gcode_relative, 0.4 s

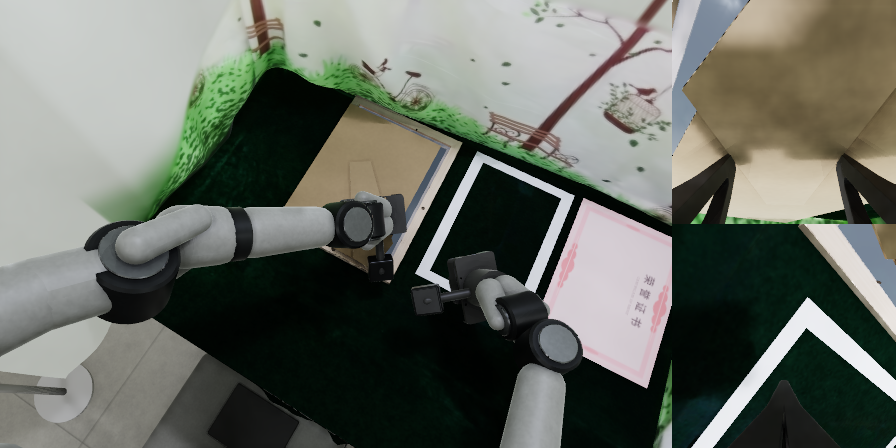R 510 -240 63, 18 31 -93, 70 63 34, 0. L 557 -48 32, 32 24 -92, -60 80 1, 63. Camera 237 -164 871, 31 18 -94, 50 -86 0

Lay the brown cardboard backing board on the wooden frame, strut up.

T2 G91 G1 X2.8 Y2.3 Z-2.5 A0.6 B-0.1 C0.6 S23.0
